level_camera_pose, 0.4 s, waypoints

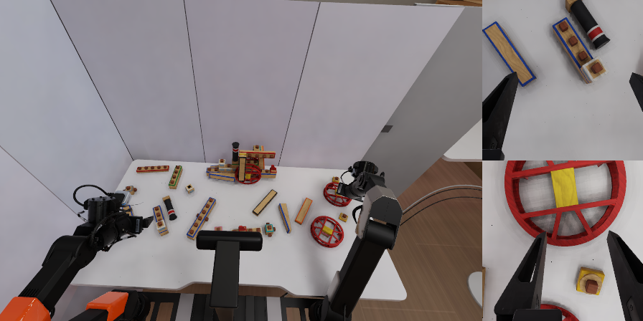R 490 734 510, 16 90 42, 92 1 -38, 51. L -331 633 334, 3 72 69, 100 1 -5, 97. Camera 808, 3 72 70, 100 -4 0
R623684377516590542592501462051 L417658333503572569600501495097

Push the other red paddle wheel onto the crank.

R623686384511587548597501476052
